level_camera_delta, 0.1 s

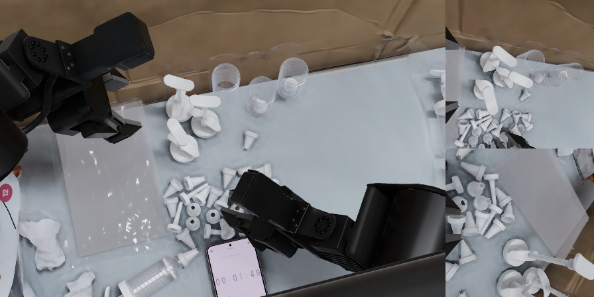R 21 877 118, -60 74 31, 46 0 89, 21. L -127 728 226, 40 91 13, 31 0 -95, 54. Camera 921, 0 97 23, 100 0 0

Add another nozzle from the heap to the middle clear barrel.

R500510499499500500494 L500500500500500500501
